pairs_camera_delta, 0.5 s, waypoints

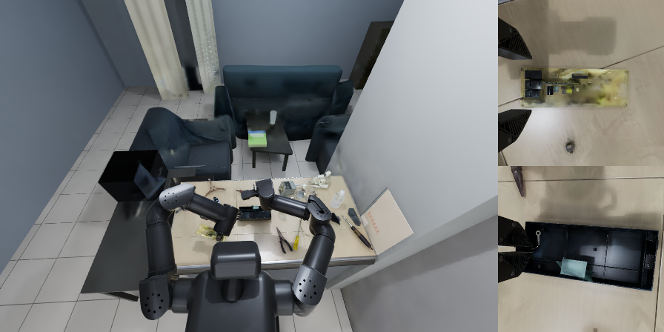R 105 253 1232, 14 61 78, -11 -77 62, 6. L -159 385 1150, -20 57 80, 31 -74 60, 61. Camera 1208, -1 -64 -77

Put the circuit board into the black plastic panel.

R: position x=-1 y=-9 z=-10 rotation rx=+0.1 ry=-0.2 rz=+0.1 grip=-6 | L: position x=+0 y=+0 z=+0 rotation rx=+0.0 ry=+0.0 rz=-0.1 grip=+1
